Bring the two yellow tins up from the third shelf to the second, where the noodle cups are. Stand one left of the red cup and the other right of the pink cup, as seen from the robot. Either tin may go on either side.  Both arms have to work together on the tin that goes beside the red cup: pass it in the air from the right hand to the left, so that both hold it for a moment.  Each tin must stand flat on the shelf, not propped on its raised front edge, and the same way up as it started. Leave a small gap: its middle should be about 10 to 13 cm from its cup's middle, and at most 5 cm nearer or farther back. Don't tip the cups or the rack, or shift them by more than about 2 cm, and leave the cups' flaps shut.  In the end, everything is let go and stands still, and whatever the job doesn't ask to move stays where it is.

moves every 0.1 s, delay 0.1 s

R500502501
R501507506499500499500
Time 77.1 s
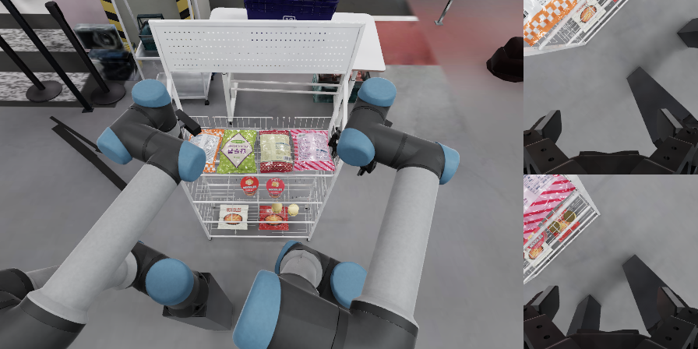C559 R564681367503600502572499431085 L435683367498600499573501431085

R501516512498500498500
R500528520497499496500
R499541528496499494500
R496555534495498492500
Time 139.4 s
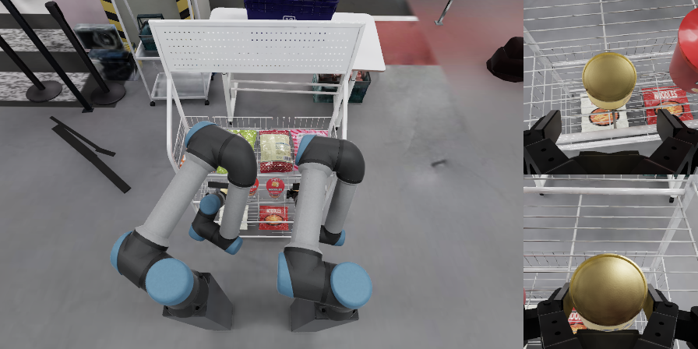C559 R545817421501569572600500499059 L451810409506582557600500490085

R498507498
R498507498
R498506498
R498506498
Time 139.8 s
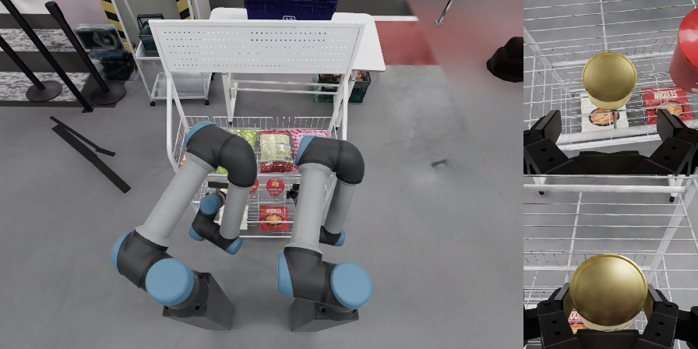C559 R545818421501569572600500499059 L451810409506582557600500490085

R499506498
R499505498
R499505498
R498504498
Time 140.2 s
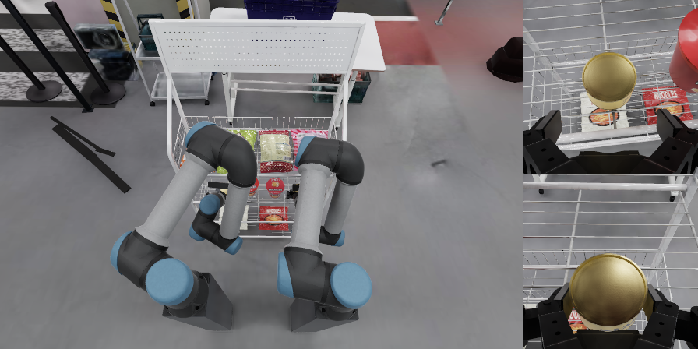C559 R545819421501569572600500499059 L451810409506582557600500490085

R498503498
R498502498
R499502498
R499502498
R499502498
R499502498
R499502498
R499502498
R499501499
hold
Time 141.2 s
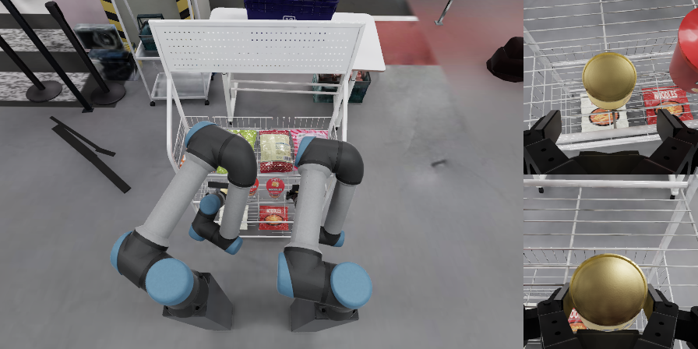C559 R545820420501569572600500499059 L451810409506582557600500490085

hold
hold
R500500500500500500516
R500500500500500500516
R500500500500500500516
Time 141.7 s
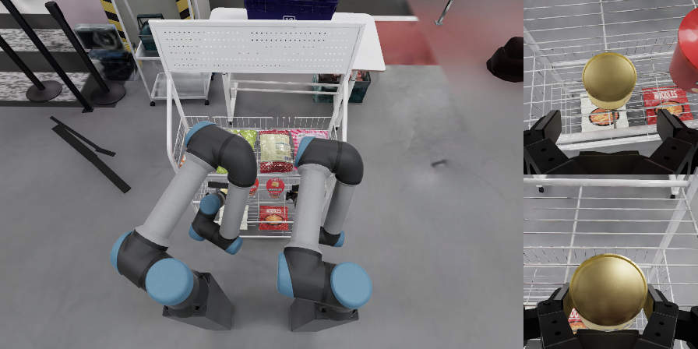C559 R544820420501569572600500499059 L451810409506582557600500490085

R500500500500500500516
R500500500500500500516
hold
hold
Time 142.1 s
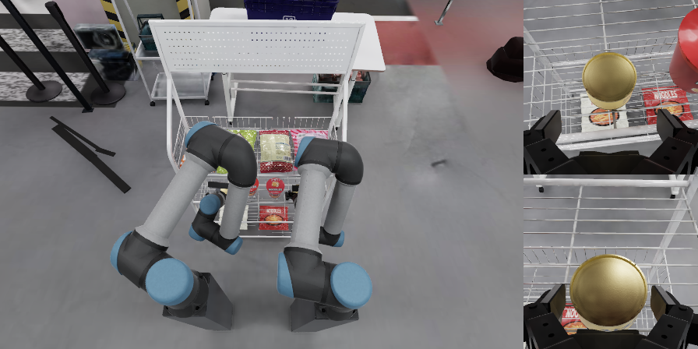C559 R544820420501569572600500499075 L451810409506582557600500490085

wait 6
R500496496
R500492491
R500489486
R500485484
R501483483
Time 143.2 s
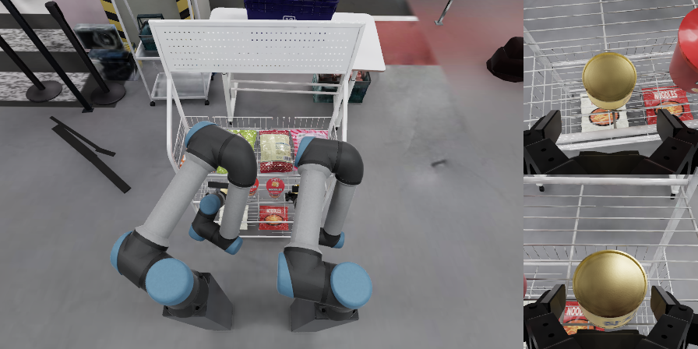C559 R544819418501570572600500499075 L451810409506582557600500490085

R501484486
R501483486500500500510
R502483485500500500510
R502482484500500500510
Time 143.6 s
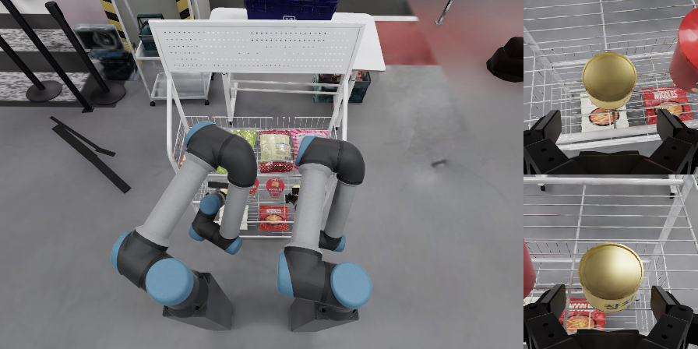C559 R544816414501570572600500499075 L451810409506582557600500490085

R502482484501500500510
R502481483
R501483485
R501486490
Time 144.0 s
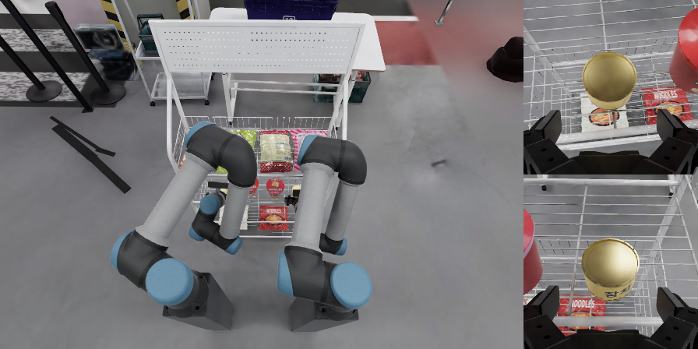C559 R544813409501570571600500499085 L451810409506582557600500490085

R501490494
R502493498
R502495500
R502496502
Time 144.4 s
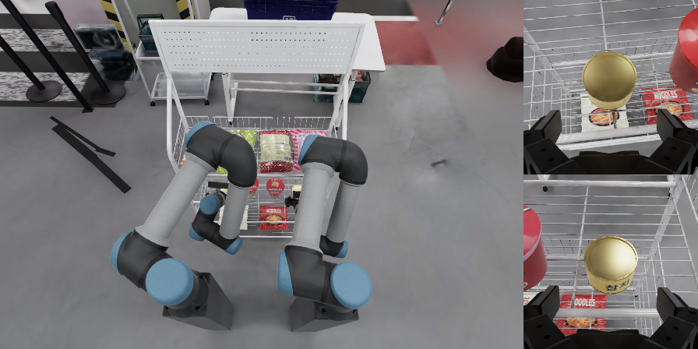C559 R544811407501570572600500499085 L451810409506582557600500490085

R502496502
R501497502
R501497502
R501497502
R501497502
R501497502
R501497502
R501497502
R501498501
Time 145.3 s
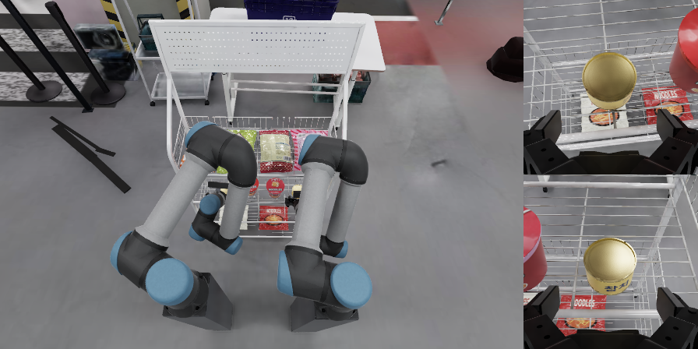C559 R544810407501569572600500499085 L451810409506582557600500490085

hold
hold
hold
hold
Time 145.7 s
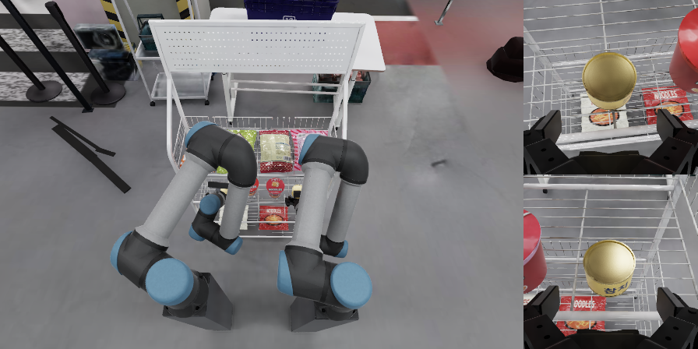C559 R544810407501569572600500499085 L451810409506582557600500490085

hold
hold
hold
hold
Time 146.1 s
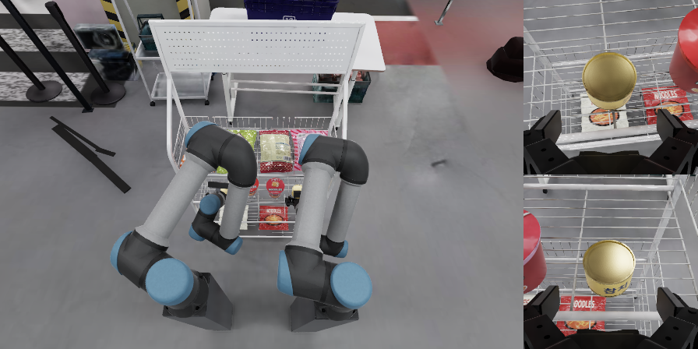C559 R544809407501569572600500499085 L451810409506582557600500490085

hold
hold
hold
hold
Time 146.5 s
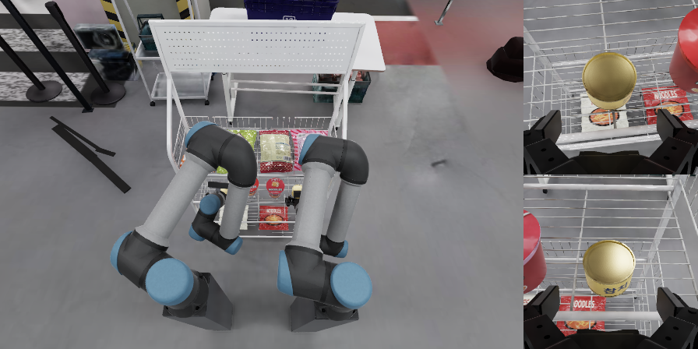C559 R544809407501569572600500499085 L451810409506582557600500490085

hold
hold
hold
hold
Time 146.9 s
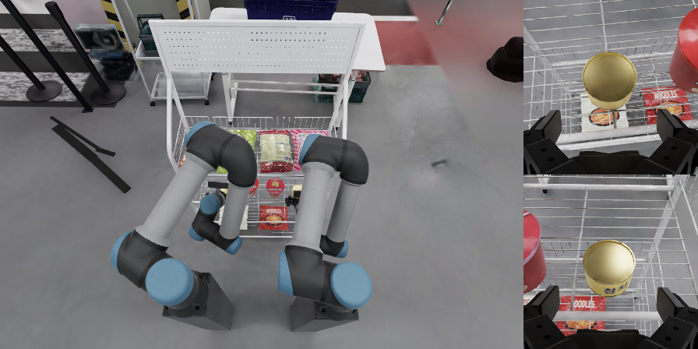C559 R544809407501569572600500499085 L451810409506582557600500490085

done
